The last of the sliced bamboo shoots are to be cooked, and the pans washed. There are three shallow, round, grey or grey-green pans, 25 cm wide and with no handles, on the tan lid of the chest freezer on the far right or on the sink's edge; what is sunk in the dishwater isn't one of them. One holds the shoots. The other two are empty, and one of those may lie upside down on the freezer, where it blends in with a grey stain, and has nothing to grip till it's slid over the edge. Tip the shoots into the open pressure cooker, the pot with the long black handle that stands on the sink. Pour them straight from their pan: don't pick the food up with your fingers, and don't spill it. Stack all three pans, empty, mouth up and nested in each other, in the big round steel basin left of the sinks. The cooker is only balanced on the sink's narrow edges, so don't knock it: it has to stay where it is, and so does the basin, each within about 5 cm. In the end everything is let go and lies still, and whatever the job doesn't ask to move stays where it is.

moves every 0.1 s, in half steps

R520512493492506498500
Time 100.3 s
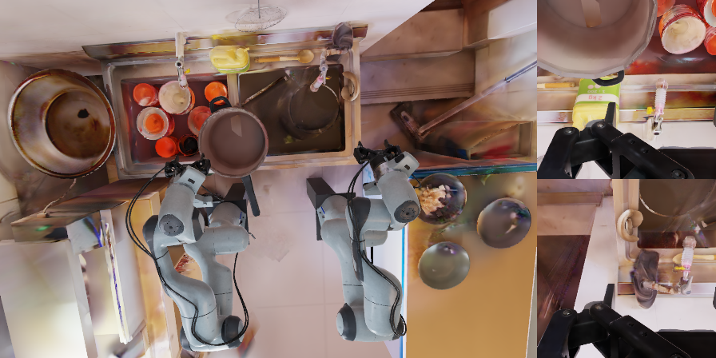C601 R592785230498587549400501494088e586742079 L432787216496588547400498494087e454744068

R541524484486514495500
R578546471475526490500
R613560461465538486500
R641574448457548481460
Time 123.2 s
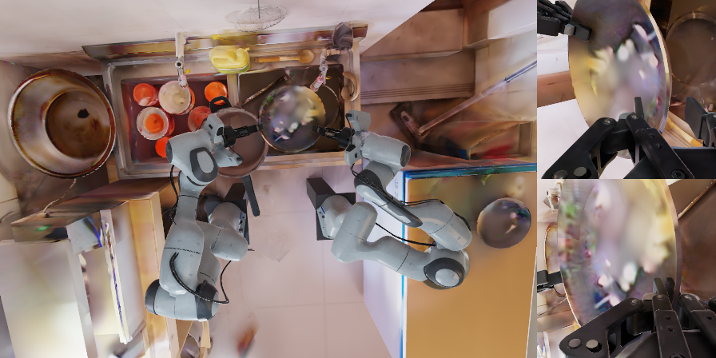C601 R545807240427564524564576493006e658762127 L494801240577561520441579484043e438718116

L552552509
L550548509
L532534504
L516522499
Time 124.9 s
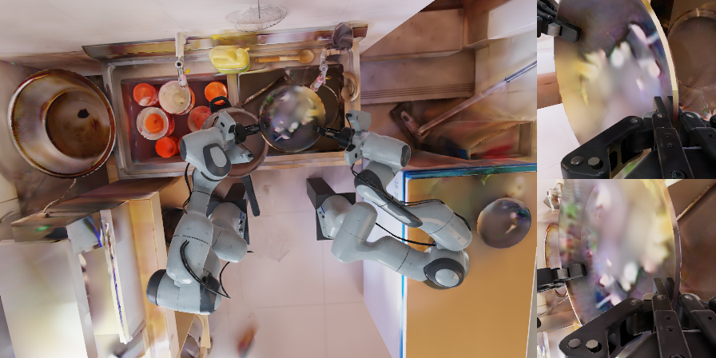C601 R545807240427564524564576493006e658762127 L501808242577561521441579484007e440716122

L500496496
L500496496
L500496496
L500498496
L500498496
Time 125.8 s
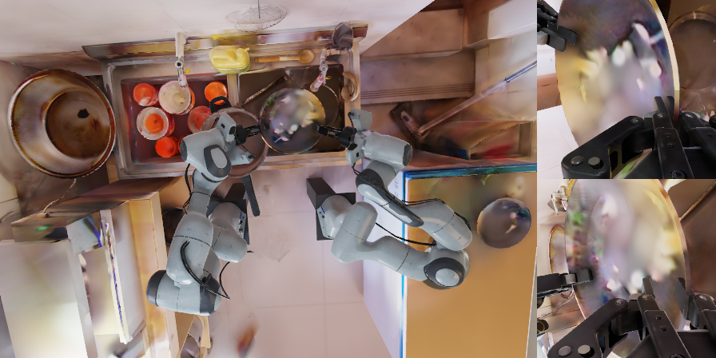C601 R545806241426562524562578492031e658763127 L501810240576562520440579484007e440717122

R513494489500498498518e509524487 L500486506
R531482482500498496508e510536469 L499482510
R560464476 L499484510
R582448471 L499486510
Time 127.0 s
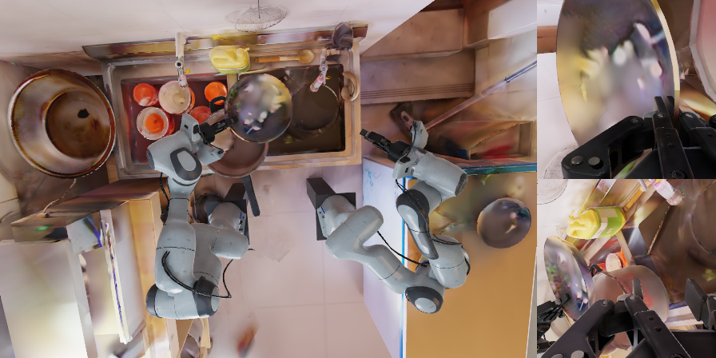C601 R585787236436566540556575465044e651774096 L472803248571561535445579473006e439718116

R607512454469576486500 L327456482494428498493
R605518452469576486500 L327464476496426500493
R605522452469578488500 L327474474494426504493
R605524450469578490500 L327482476494424506493
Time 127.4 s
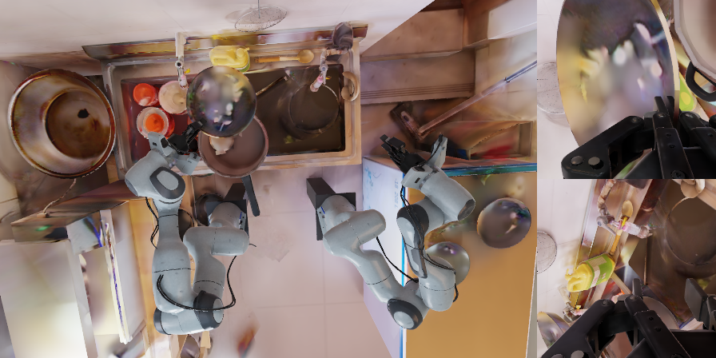C601 R604783229457573553535568435044e634770080 L440796246551562559460578452006e442722100

R603528448471580490500 L327490476491424510493
R603530446471580490500 L325496478489422509493
R604534444471580490500 L323506475487422511493
R606536442473580490500 L319512475485424511493
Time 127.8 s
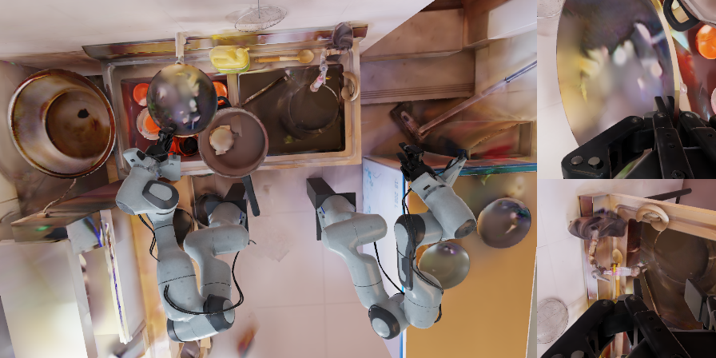C601 R619782222478578558506561421044e617766071 L413795241523567571479574437006e451723096

R604538438473580490500 L317522475485424511493
R602540436473582490500 L315532477483426511493
R600542432473582490500 L313544479481426511493
R600544430473582490500 L313554483477428509493
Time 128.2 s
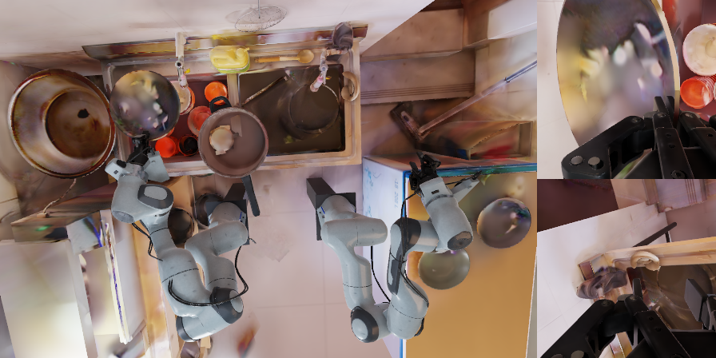C601 R634782214501583556474554420044e600762067 L386798235494572569501569428006e457721103

R599548426472582492500e377444515 L312560487478432507493
R599550424472582492500e384442525 L308562493480434505493
R595550422474582494500 L308568497482438503493
R593552417474582494500 L306576498482440501493
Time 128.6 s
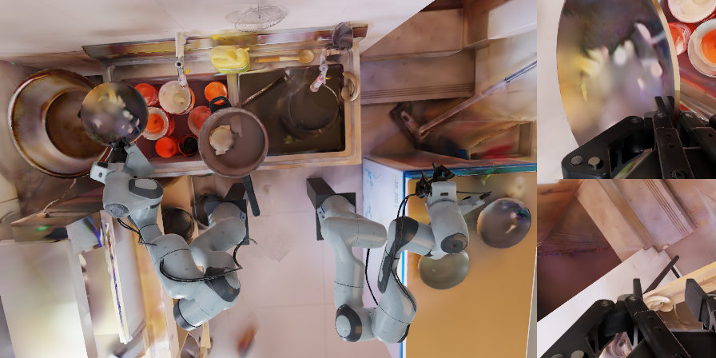C601 R647785204521586546444549433044e585756069 L361806228473579556525561425006e455717119

R591554413474582494500 L308584503484444499493
R590556409474582494500 L309590505486446499493
R588560407474584494500 L311598507490450497493
R586562405474584496500 L313604509492452498493
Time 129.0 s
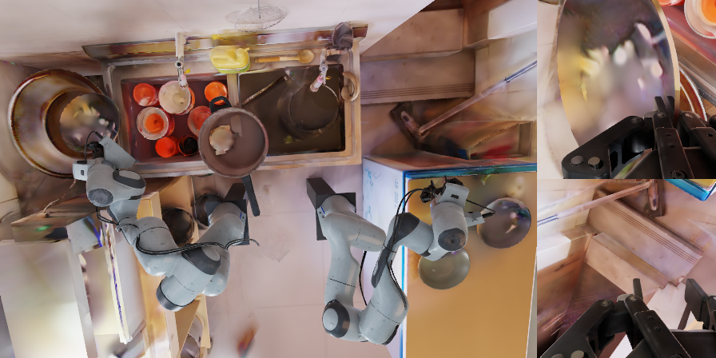C601 R660788192536589529421545459044e572750074 L336818223463584540547554430006e442717136

R586566403474582496500 L317610513496456496493
R584566401476582497500 L319616513498460496493
R584568399476582497500 L321622515502464496493
R584566399478582497500 L321626513504468498493
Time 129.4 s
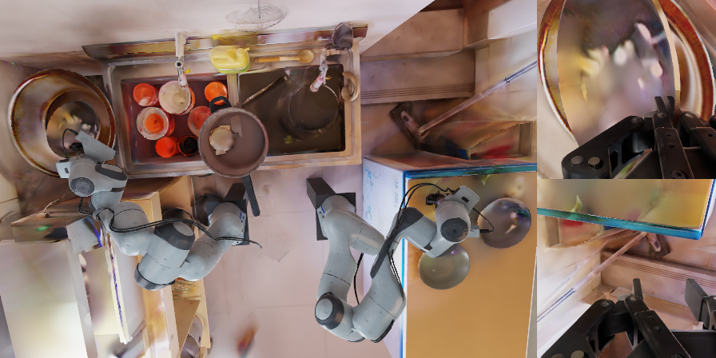C601 R670795178543590507410543491044e564741084 L313832220460587530564550441006e424723149

R584566399478580495500 L335620516506472500493
R584568399478580495500 L349616519508476500493
R584570397478580495484 L378596523508482500493
R582574395478580495484 L404580526508488502493
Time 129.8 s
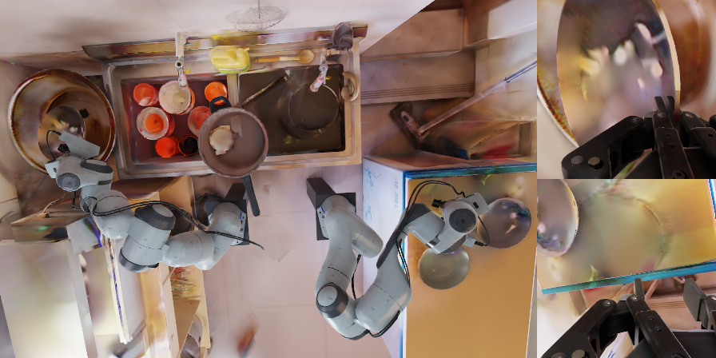C601 R681803164542590486414545526037e562731097 L294846219459587527572549450006e408733158

R583578393478580495487 L438556528506492502493
R581582391478578495500 L462538528504496504493
R581586389478578493500 L480526527
R579590389476578493500 L491522523
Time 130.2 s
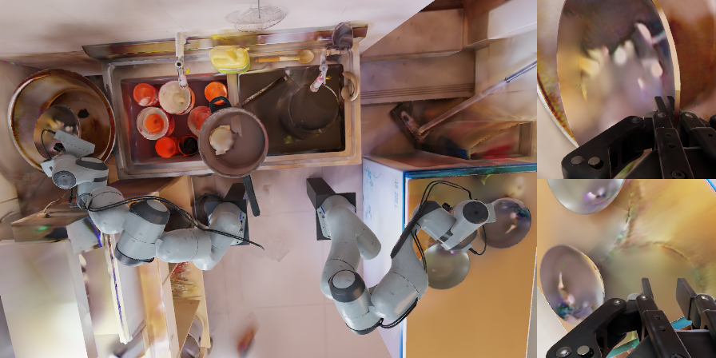C601 R691811149535587465433549556029e569722112 L288849220458587527573550453006e403738160

R579596387477576491500 L495522522
R577600384477576491500 L497524520
R577604380475574490500 L497524518
R575608378473574490500 L495518512
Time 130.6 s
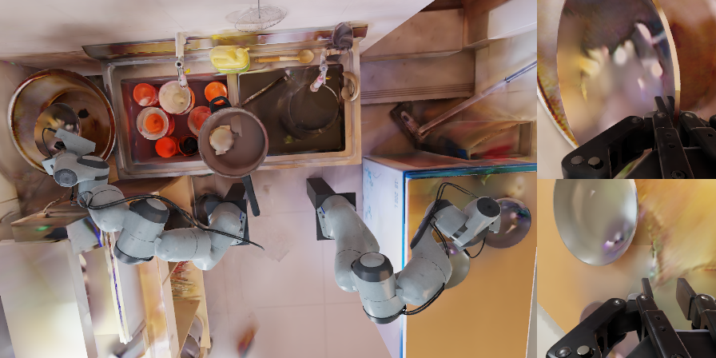C601 R700822134522583448463556574029e585717127 L288851222458587527573550453006e402739161

R571604388473566490500 L496510508
R564600398472560492500 L496502502
R553586417476546495500 L498494498
R540574432480536497500 L500492496
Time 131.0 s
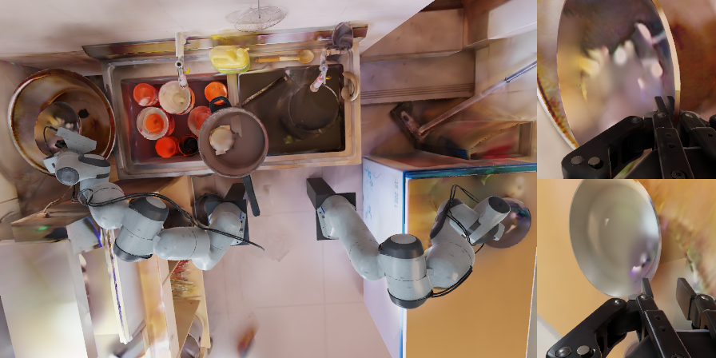C601 R708831122511577437488564576029e601717139 L287853223457586528572551453006e401741162

R523554455486522501500 L502494496
R510540471490512503500 L502496494
R499532480494506506500 L504496494
R493526484496504506500 L504496494
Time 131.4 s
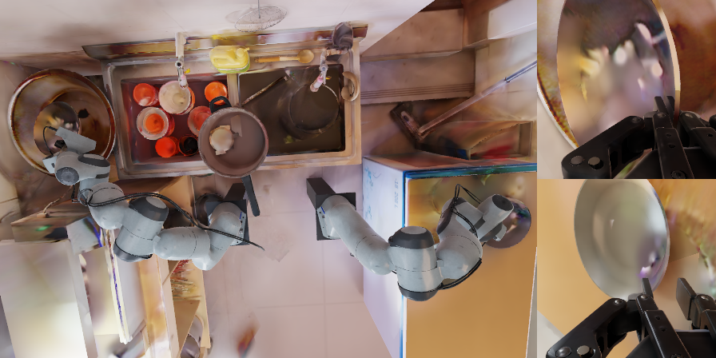C601 R712835118507574433496568574029e610719144 L287852223457586528572551453006e401741162

R489526485496502508500 L504498494
R487526485496502508500 L504498496
R487526487498502508500 L504498496
R490520491498500506500 L506498496
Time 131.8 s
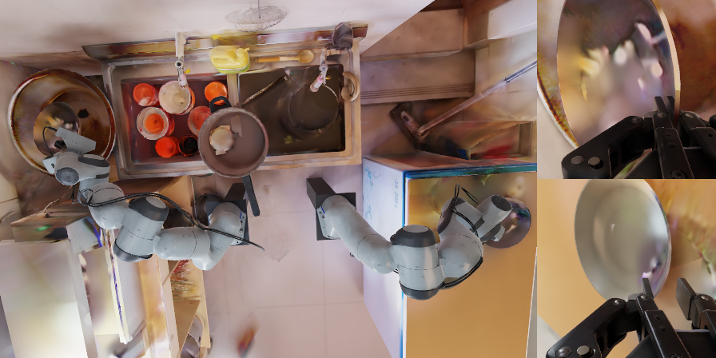C601 R711838116505573432496569573029e611720145 L287852222457586528572551453006e401741162

R494510498 L506498498
R498502504 L506498498
R500498504 L506500496
R500496502 L506502496
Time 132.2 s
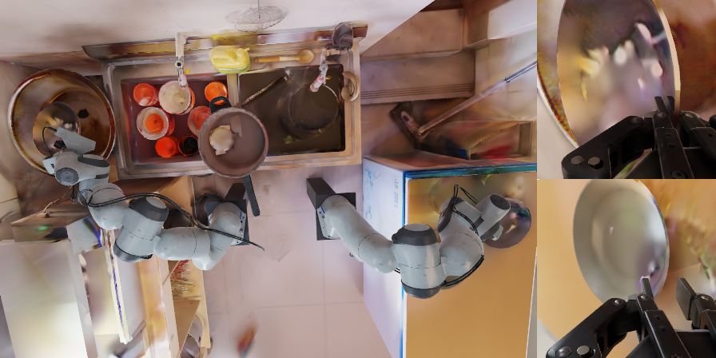C601 R711839116504572431495569572029e612720146 L287852222457586528572552454006e402740162

R500496500 L506502496
R500496500 L506502498
R500494500
R500494500
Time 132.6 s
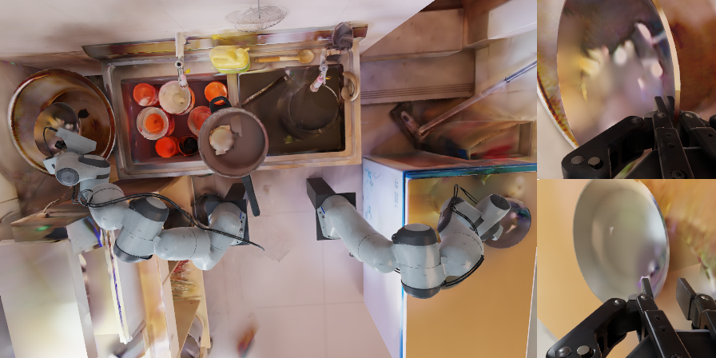C601 R711839116504572431495569572029e612720146 L287852222457586527572551453006e402740162

R500496500
hold
hold
hold
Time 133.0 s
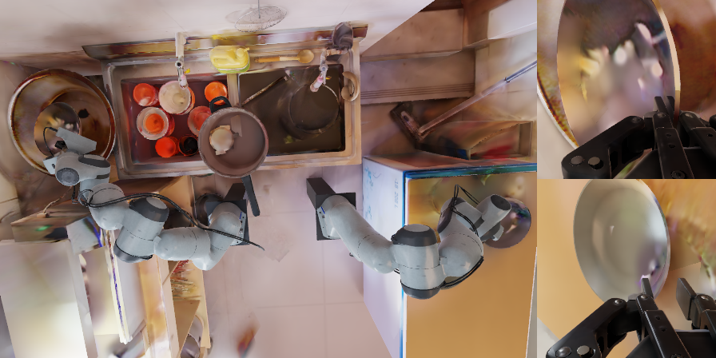C601 R711838116504573431495569573029e612720146 L287852222457586527572551453006e402740162

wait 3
R498522492496500500500 L492520504
R499544482490500499500 L485540509502498498493
R504578468482500499500 L473576516
R507606456476502497500 L460608526504496498493
R511612449476502497500 L444636539508496500493
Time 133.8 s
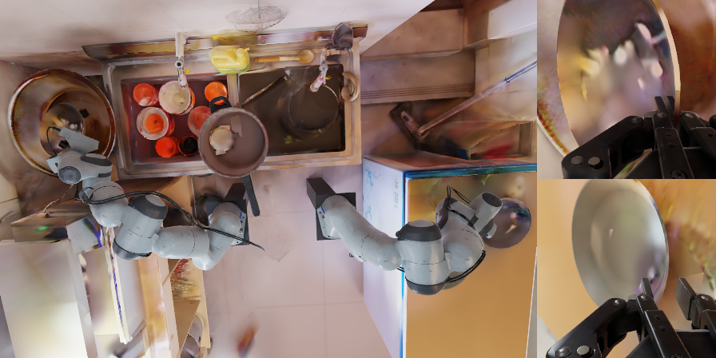C601 R710847112504568427494573568029e617723148 L288860222459587527574549454006e399744164

R513604445480502497500 L427654548510494503493
R518584439486502495500 L423646545510494507493
R522564435490502495500 L426634540510494507493
R526548435492502494500 L436610532508496508493
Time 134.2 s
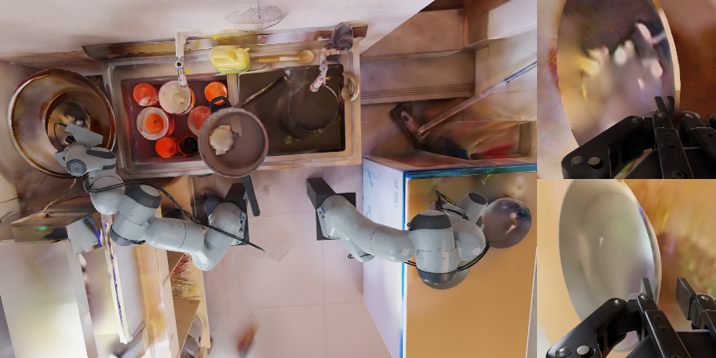C601 R709860105504564424493576564029e627728153 L283879227460588527576548456006e390758168

R526540439494502494500 L444588527508496506493
R525528457494500494472 L455572521508498506493
R524516473494500494472 L461564516508498506493
R521508487494500494475 L467552512506498504514
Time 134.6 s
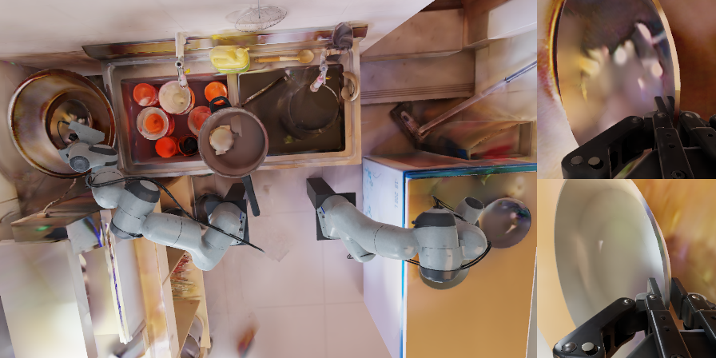C601 R710864099504564423494577563012e631731153 L280888228460587527576548457006e387767170

R520502493496500494484 L471544508502498500505
R516508501496500496493 L476546507496498494511
R514510501498500496493 L484560501489498483500
R514486501498502496493 L492578498483498475512
